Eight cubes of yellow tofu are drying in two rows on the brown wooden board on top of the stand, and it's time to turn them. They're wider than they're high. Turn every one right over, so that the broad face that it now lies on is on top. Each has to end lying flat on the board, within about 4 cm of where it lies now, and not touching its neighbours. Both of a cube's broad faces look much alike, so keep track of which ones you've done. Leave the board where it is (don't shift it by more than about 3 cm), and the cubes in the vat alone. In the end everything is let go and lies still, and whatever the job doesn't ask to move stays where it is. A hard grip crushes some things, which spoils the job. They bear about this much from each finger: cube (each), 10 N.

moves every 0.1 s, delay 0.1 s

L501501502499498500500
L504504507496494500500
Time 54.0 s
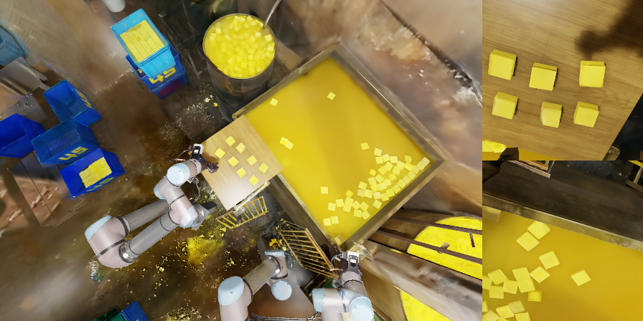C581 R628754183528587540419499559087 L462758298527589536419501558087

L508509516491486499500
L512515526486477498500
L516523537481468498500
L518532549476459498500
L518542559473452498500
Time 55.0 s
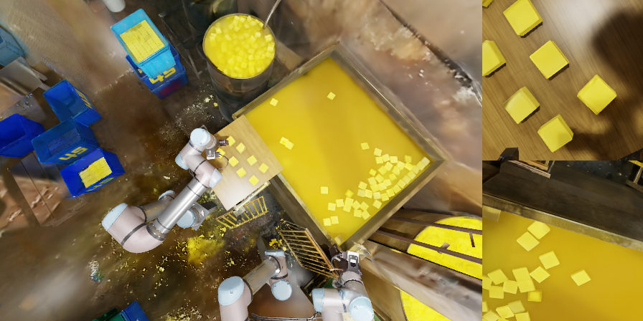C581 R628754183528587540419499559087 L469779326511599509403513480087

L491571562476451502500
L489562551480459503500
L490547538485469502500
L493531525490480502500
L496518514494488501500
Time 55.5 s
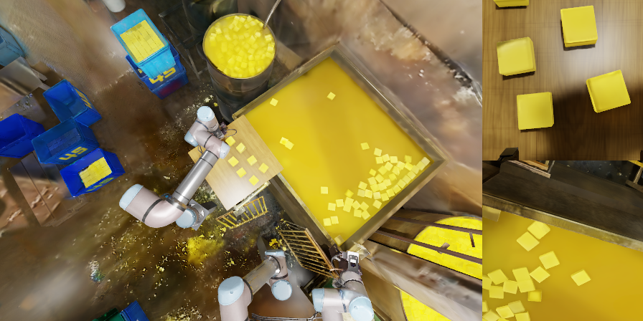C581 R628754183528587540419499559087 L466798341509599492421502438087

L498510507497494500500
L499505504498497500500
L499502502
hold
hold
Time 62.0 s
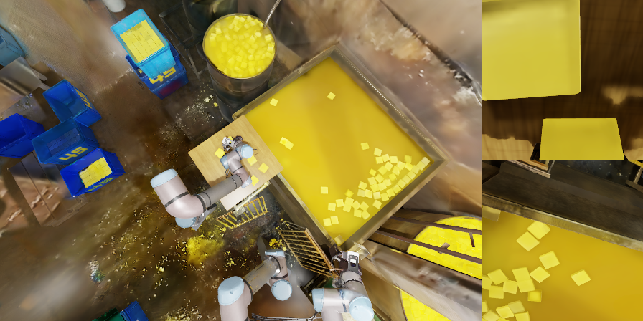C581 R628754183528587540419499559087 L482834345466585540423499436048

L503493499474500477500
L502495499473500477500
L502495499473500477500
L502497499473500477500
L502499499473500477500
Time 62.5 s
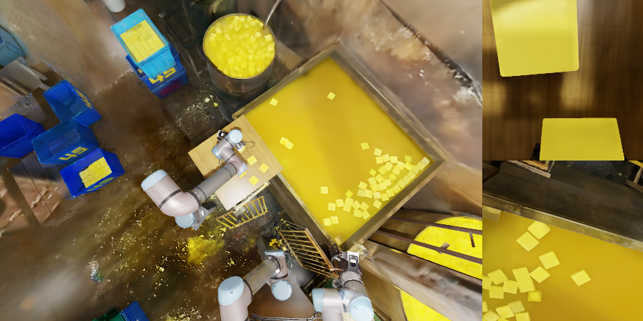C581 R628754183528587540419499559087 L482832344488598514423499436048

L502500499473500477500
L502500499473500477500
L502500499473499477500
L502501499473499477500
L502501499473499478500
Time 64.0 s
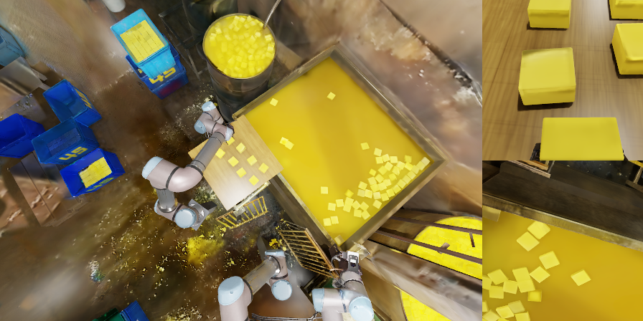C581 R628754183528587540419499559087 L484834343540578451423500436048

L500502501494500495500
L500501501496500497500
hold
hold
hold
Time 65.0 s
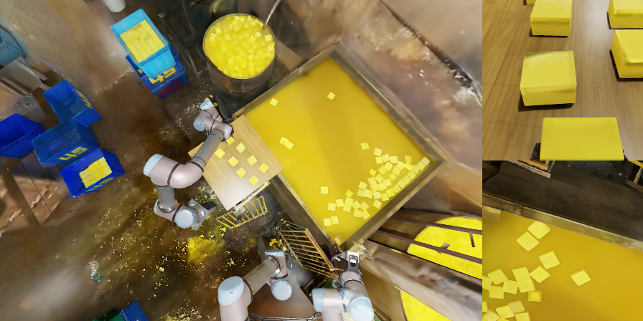C581 R628754183528587540419499559087 L483835343542576449423499436054

L500501500523500519511
L500500501526500521500
L500500501527500522500
L500500502528500522500
L499499502528500522500
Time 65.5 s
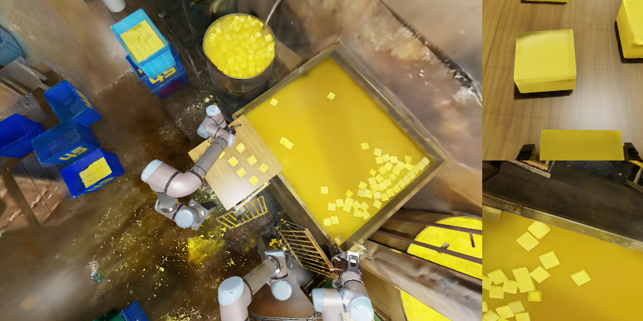C581 R628754183528587540419499559087 L483836343524592470423499436066

L499499502528500522500
L499499502529500522500
L499498502529500522500
L500498502529500522500
L500497502529500522500
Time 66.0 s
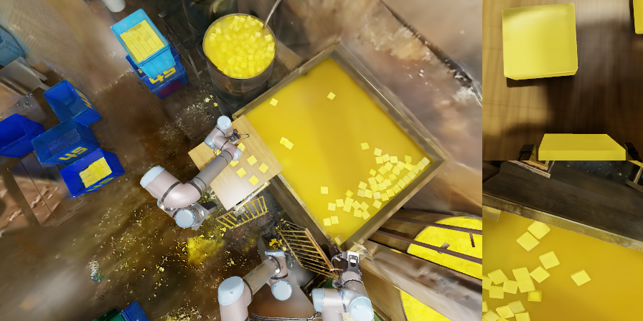C581 R628754183528587540419499559087 L483836343500600498423499436066

L500497502528500522500
L500497502528500522500
L500497502528500522500
L500496502529500522500
L500496501529500522500
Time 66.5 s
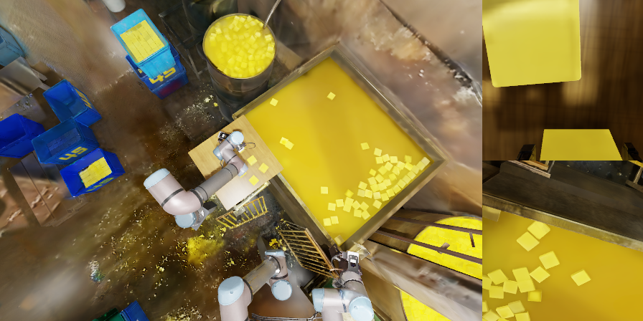C581 R628754183528587540419499559087 L482836344477594526423498436066

L500496501529500522500
L500496501529501522500
L500497501528501522500
L500497500522501517482
L501497500516501512482
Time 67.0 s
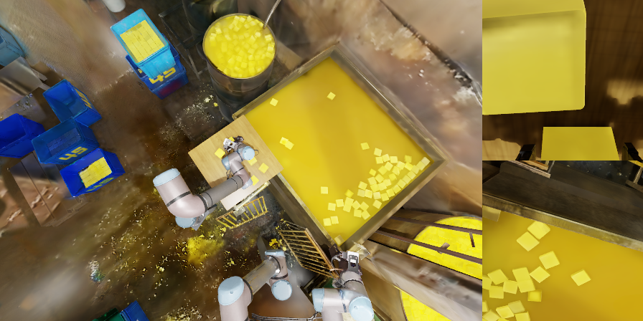C581 R628754183528587540419499559087 L482835344457575550423499436066

L501498500509501507482
L501498499504500503490
L501496499496500496489
L501492499490500491500
L502490498483500485500
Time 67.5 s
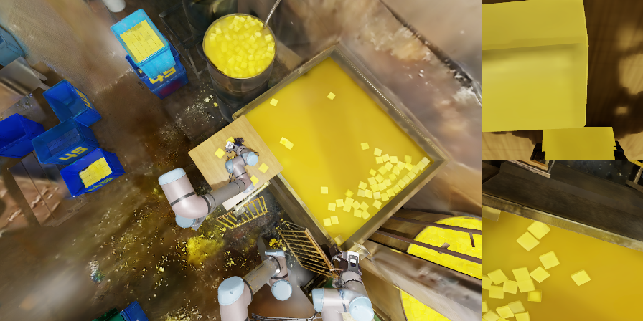C581 R628754183528587540419499559087 L482835344454570554423499436048

L502488499479500481500
L503489499476500479500
L503490499475500477500
L503492499474500477500
L504493499474500476500
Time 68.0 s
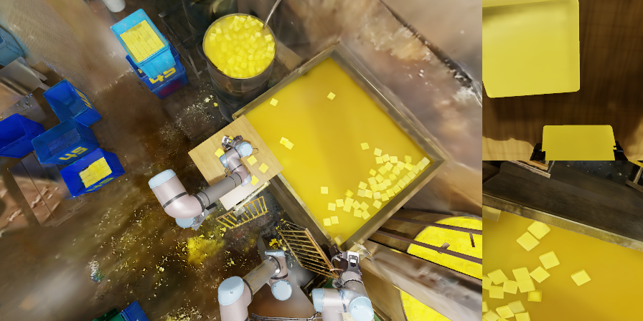C581 R628754183528587540419499559087 L482833344469589535424498436048

L504494499474500476500
L503495498474500476500
L503497498473500476500
L503499498473500476500
L503500499473500476500
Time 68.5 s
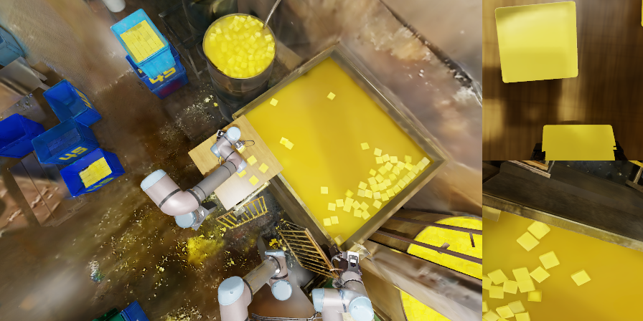C581 R628754183528587540419499559087 L483833343492599507423499436048

L503500499473500476500
L503501499474500476500
L503501499474500477500
L503502499476500478500
L502502500478500480500
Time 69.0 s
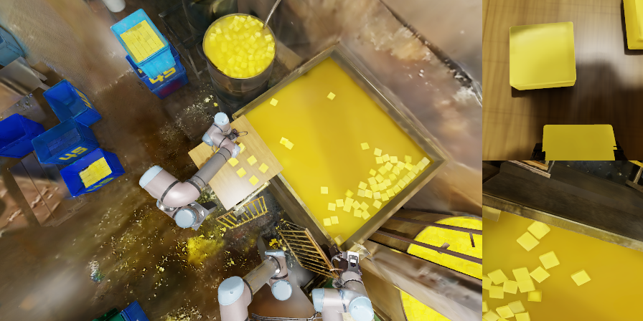C581 R628754183528587540419499559087 L484834342516597479423499436048

L502502500481500482500
L501501501486500487500
L501501501488500489500
L501501501489500490500
L501501500489500490500
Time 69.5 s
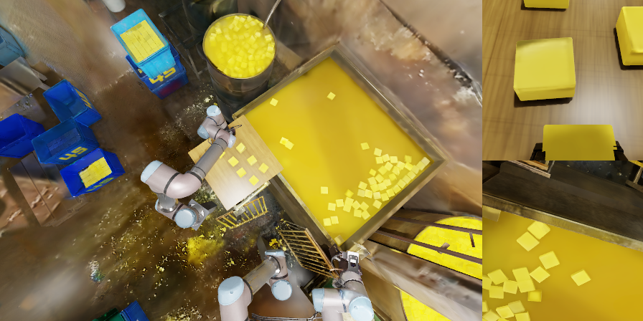C581 R628754183528587540419499559087 L484835342530588463423499436048

L501501500489500490500
L501501500490500490500
L501502500490499491500
L501502501491499492500
L501502501492499492500
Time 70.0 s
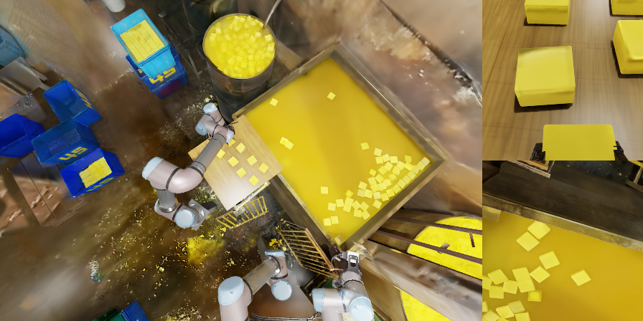C581 R628754183528587540419499559087 L484835341538580453423499436048

L501502501492500492500
L501501501493500493500
L501501501495500495500
L501500501497500497500
hold
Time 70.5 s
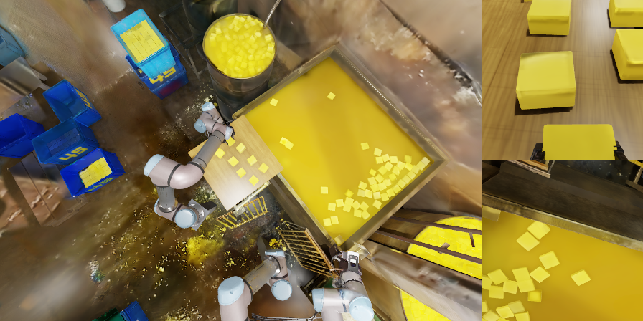C581 R628754183528587540419499559087 L485836341543574447423499436048

hold
hold
hold
hold
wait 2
L500500500503500502518
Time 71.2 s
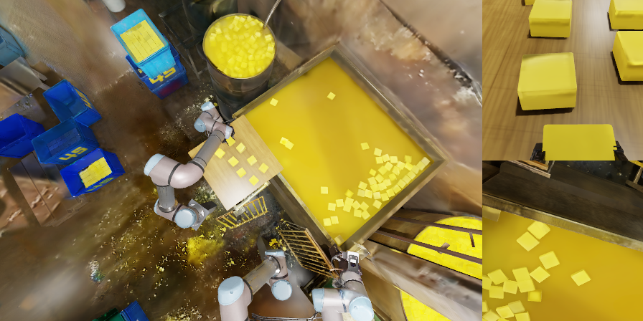C581 R628754183528587540419499559087 L485836341543573447423499436048

L499500501505500504518
L499500500511500509518
L500498498517500514518
L502497497522500518512
L503495496525500520500
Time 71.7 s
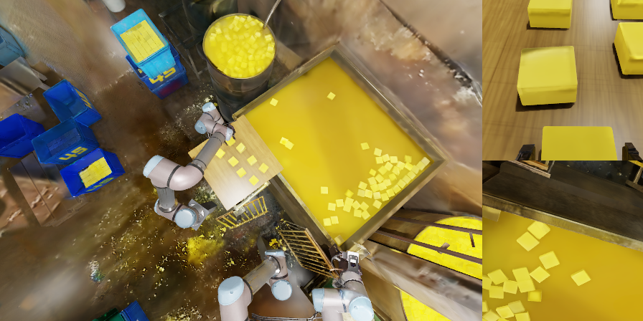C581 R628754183528587540419499559087 L485836342537581455423500436066

L505492494526500521500
L506489492527500522500
L509486489527499522500
L511483487526499522500
L515480485526498522500
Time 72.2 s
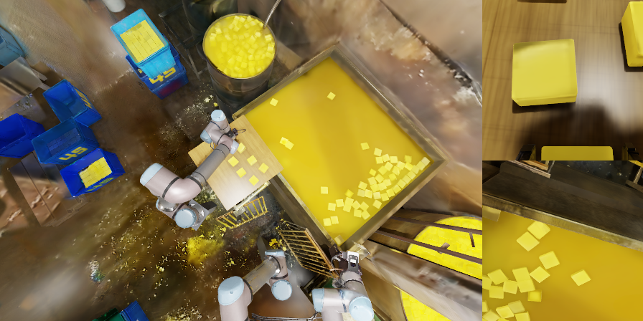C581 R628754183528587540419499559087 L487834339516596479423499436066

L518478484526498522500
L522477485526498521500
L525477486525498521500
L526478487525498521500
L526479488525499521500
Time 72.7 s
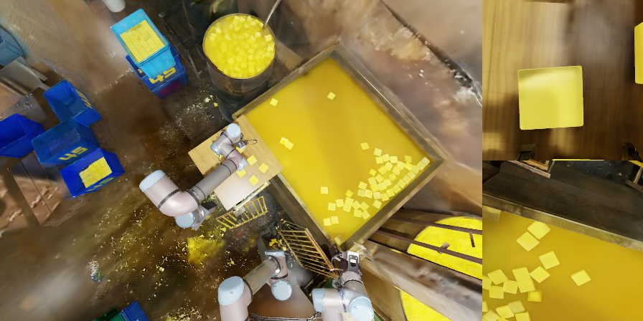C581 R628754183528587540419499559087 L493827335494600506425499434066

L523481489525499522500
L520482491525499522500
L516485493525499522500
L513487494526498522500
L511489496523499519500
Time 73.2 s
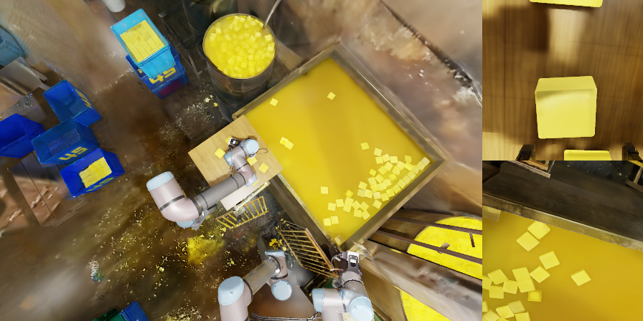C581 R628754183528587540419499559087 L499822332471591530426499433066

L508492497521499517500
L506494498515500512500
L504496499510500508500
L502498499505500504500
L501499499502500502500
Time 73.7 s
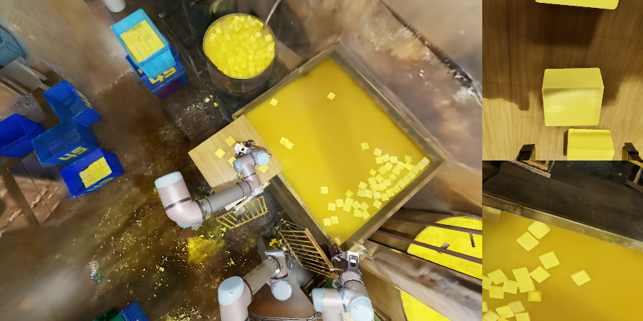C581 R628754183528587540419499559087 L501820332459580544427500432066

hold
hold
hold
hold
hold
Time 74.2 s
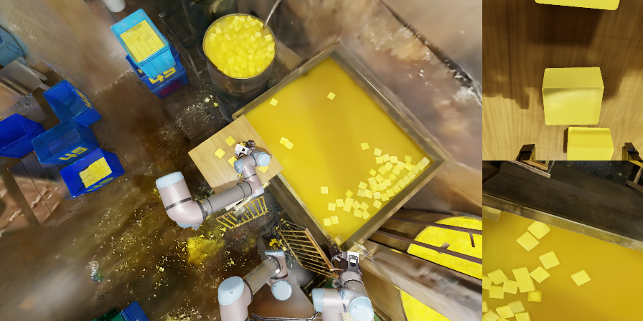C581 R628754183528587540419499559087 L501820331458579545427500432066

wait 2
L500504501502500502500
L500508502504500503500
L499512502505500505500
L498516502506500506500
L498517502506500506500
L498518502507500506500
L498518502507500506500
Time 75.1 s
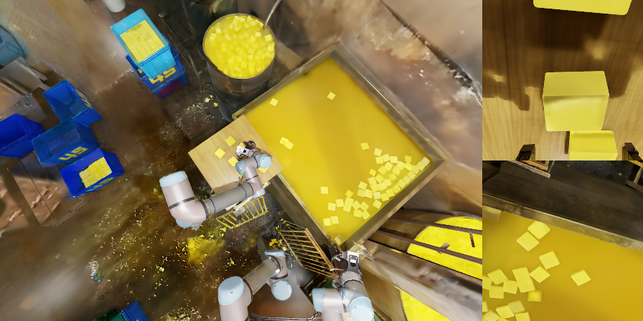C581 R628754183528587540419499559087 L501824332454574549427500432066

L498518502507500506500
L499519501505500505500
L499519501504500503500
L499519500
L499519500
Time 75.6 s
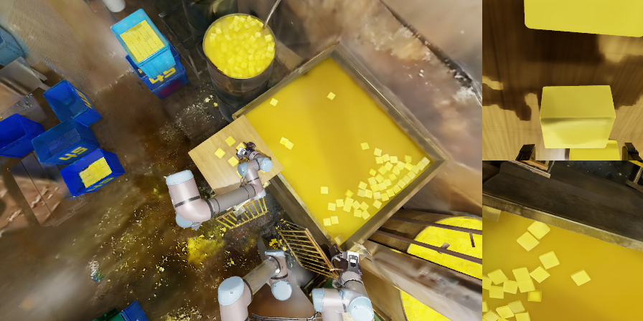C581 R628754183528587540419499559087 L500829333450569553427500432066

L499519500
L500518500
L500514500
L500512500
L499510500
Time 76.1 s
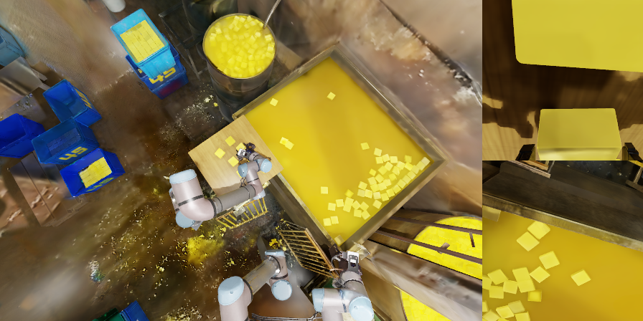C581 R628754183528587540419499559087 L500834333450568554427500432066

L499508500500500501484
L499505500500500501484
L499503500500500501484
hold
L500497499494500495490
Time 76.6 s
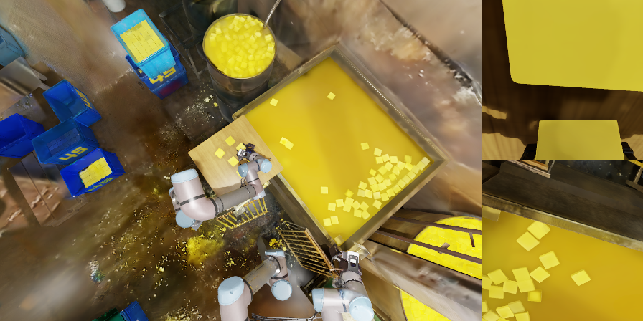C581 R628754183528587540419499559087 L500836333450568554427500432050

L500493499489500490500
L501491498483500484500
L501487499479500480500
L502488499477500477500
L502489499476500476500
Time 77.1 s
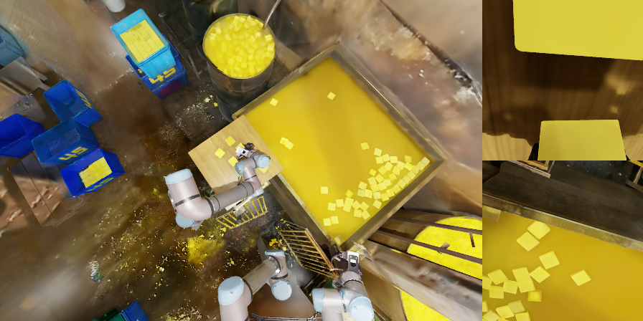C581 R628754183528587540419499559087 L500834332459581542427499432050

L503491499475500475500
L503493499475500475500
L503494499475500475500
L503495499475500475500
L503496499475500475500
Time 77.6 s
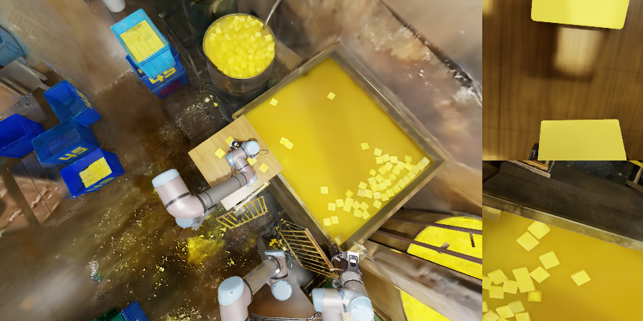C581 R628754183528587540419499559087 L501833331482597518427499432050

L503497500475500475500
L503498500475500475500
L503500500474500475500
L503500500474500475500
L502500499474500475500
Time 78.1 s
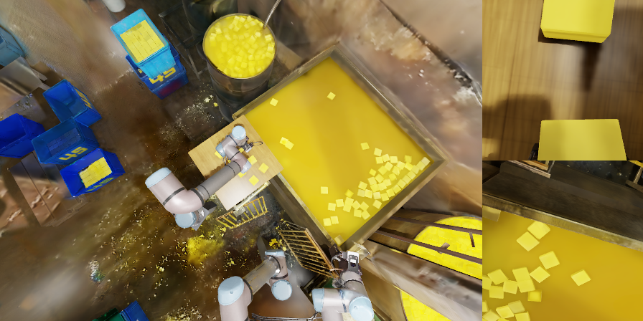C581 R628754183528587540419499559087 L502833331507599491427499432050

L502500499475500476500
L502500499476499476500
L501500500481499481500
L501500500483499483500
L501501500484500485500
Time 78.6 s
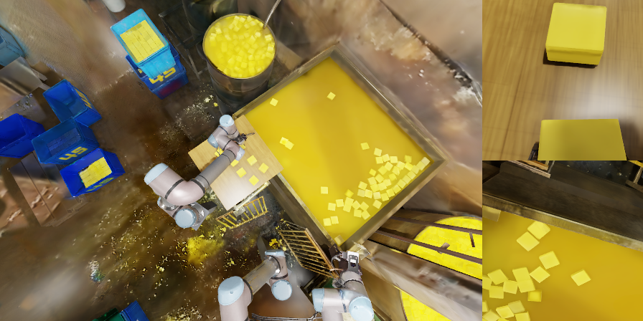C581 R628754183528587540419499559087 L502834330529590468427499432050

L501501500484500485500
L501501500487500488500
L500501501488500489500
L500502501489499489500
L500502501489499489500
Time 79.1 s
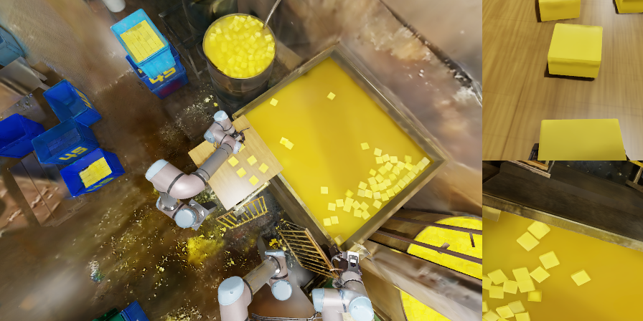C581 R628754183528587540419499559087 L502834330541580455427499432050

L500502501492499491500
L500501501495500494500
L500500501497500497500
hold
hold
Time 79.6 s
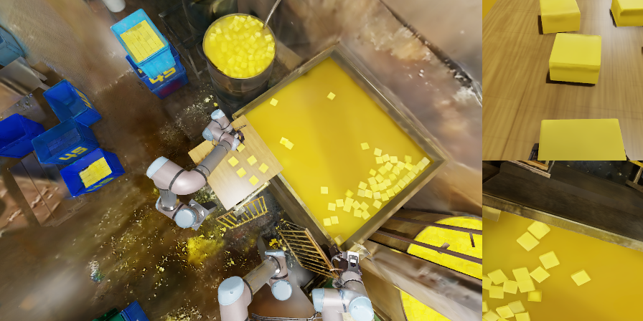C581 R628754183528587540419499559087 L503835330546574450427499432050

hold
hold
hold
L500500500503500502516
L500501500506500505516
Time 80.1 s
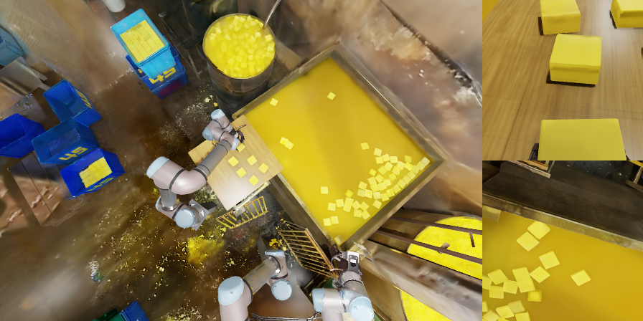C581 R628754183528587540419499559087 L503835330546573450427499432050

L499501500513500511516
L500501499518500516516
L499501500522500520510
L499501501524500522500
L499500501526500523500
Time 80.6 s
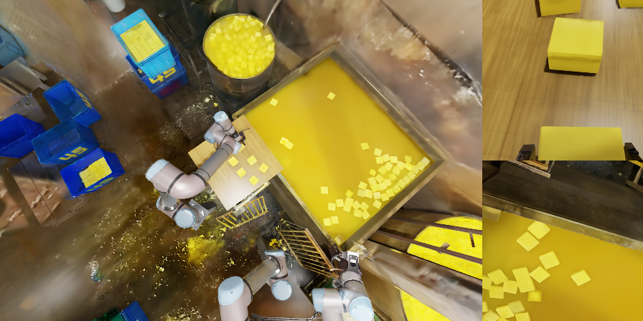C581 R628754183528587540419499559087 L502836330534586462427499432066

L499500502526500524500
L500499502527500524500
L500499502527500524500
L500499502527500523500
L499499502527500523500
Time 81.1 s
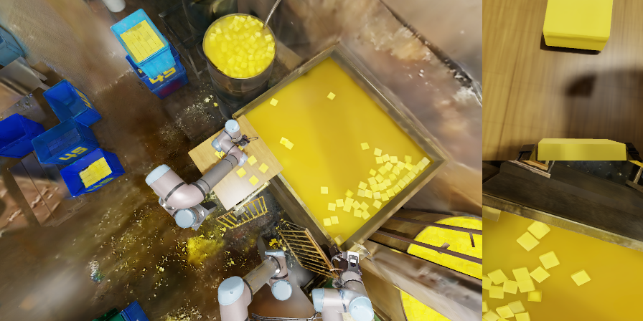C581 R628754183528587540419499559087 L502836331510599487427499432066

L499498501527500523500
L499498501527500524500
L500498501527500524500
L500497501527500524500
L499497501527500524500
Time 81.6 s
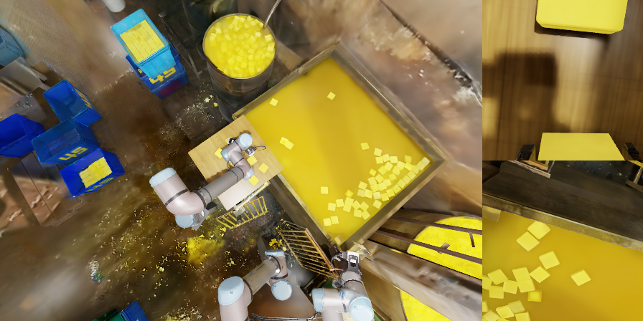C581 R628754183528587540419499559087 L501836331485598514427499432066

L499497501527500524500
L500497501527501524500
L500498501527501524500
L500498501527501524500
L500498501527501524500
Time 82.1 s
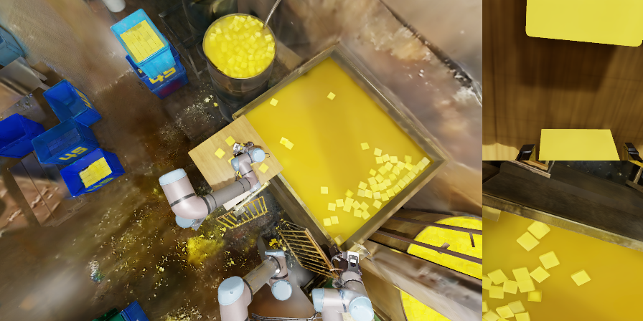C581 R628754183528587540419499559087 L501836332462583540427499431066

L500498500521501518484
L501498500515501513484
L502498500508501507484
L501499500504500503490
L502496500496500496490
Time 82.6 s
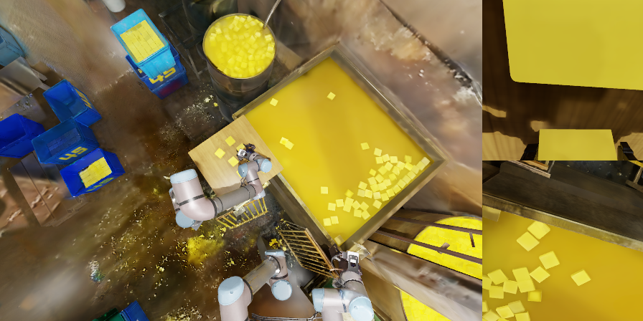C581 R628754183528587540419499559087 L501835332450569553427499432050

L502493499490500490500
L502491499484500484500
L502488499480500480500
L503489499477500477500
L503490498476501476500
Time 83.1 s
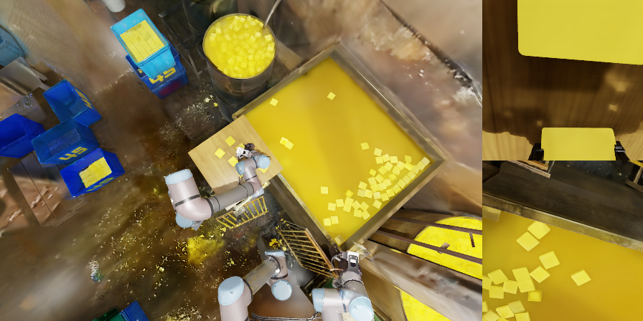C581 R628754183528587540419499559087 L501834331459581542427499431050

L504492498475501475500
L504493498475501475500
L504495499475500475500
L504496499475500475500
L504497499475500475500
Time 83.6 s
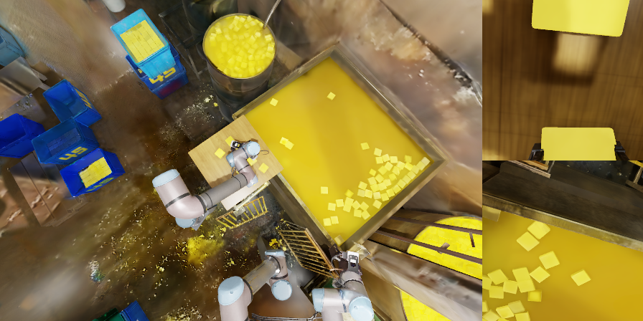C581 R628754183528587540419499559087 L501833331481597518427499431050

L504498499475500474500
L504499499475500474500
L504501499474500475500
L504501499474500475500
L503501499475500475500
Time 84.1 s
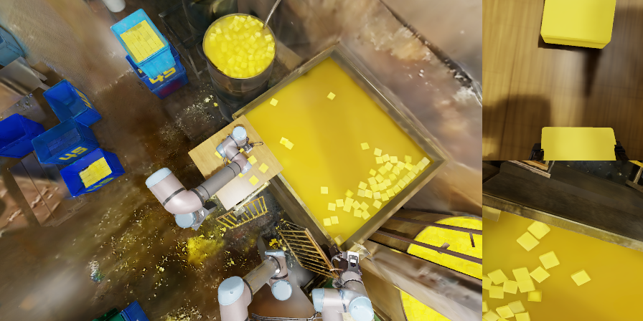C581 R628754183528587540419499559087 L502833330507599491427499431050

L503502499477500477500
L502502499479500479500
L502502499482500481500
L502501500486500486500
L501501500488500487500
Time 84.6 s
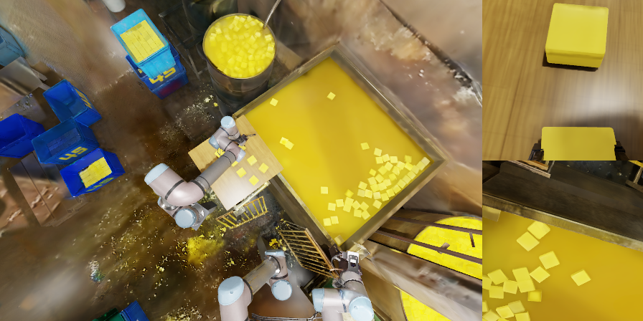C581 R628754183528587540419499559087 L503834329528591469427499432050

L501501500489500489500
L501502500489500489500
L501502500489500489500
L501502500490500490500
L501502500491500491500
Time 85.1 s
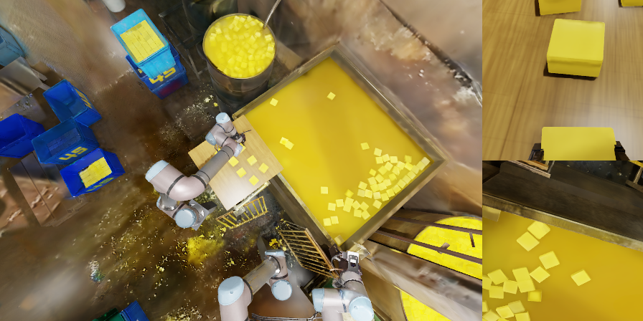C581 R628754183528587540419499559087 L503835329538583459427499432050

L501502500492500491500
L501502500492500492500
L501502500492500492500
L501502501494500493500
L500501501495500495500
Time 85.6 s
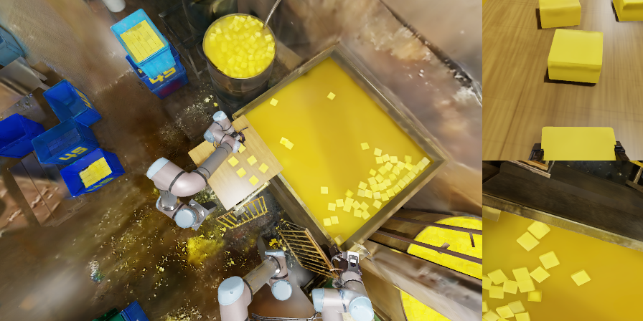C581 R628754183528587540419499559087 L504836329544576452427499432050

L500501501497500496500
hold
hold
hold
hold
